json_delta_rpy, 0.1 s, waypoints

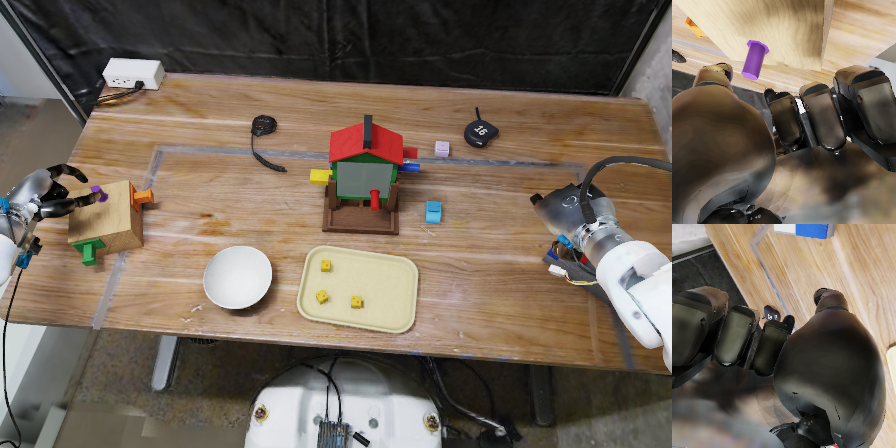R 438 -325 239, 28 -22 -93, -96 -15 -26, 35, tips 3 -135 244, 3 -179 244, 13 -139 144, 30 -147 140, 45 -146 122. L 568 549 120, 50 -48 -72, 69 73 0, 40, tips -43 134 240, -43 184 240, -17 145 149, 0 151 138, 18 158 128. Camera 38 19 900, 52 2 -86, 4 -100 0

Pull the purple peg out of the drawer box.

{"right": {"position": {"x": -0.2, "y": -0.2, "z": -0.1}, "rotation": {"roll": -0.1, "pitch": 0.1, "yaw": 0.0}, "grip": 0.38, "thumb": {"thumb_x": 0.2, "thumb_y": -0.5, "thumb_z": -0.1}, "index": {"index_x": 0.3, "index_y": 1.1, "index_z": -0.4}, "little": {"little_x": 0.0, "little_y": -0.1, "little_z": 0.0}}, "left": {"position": {"x": 2.7, "y": -1.7, "z": -4.6}, "rotation": {"roll": 0.5, "pitch": -0.3, "yaw": -0.6}, "grip": 0.41, "thumb": {"thumb_x": -0.3, "thumb_y": -0.6, "thumb_z": 0.1}, "index": {"index_x": 0.1, "index_y": -0.3, "index_z": -0.1}, "little": {"little_x": -0.1, "little_y": 0.1, "little_z": -0.1}}}
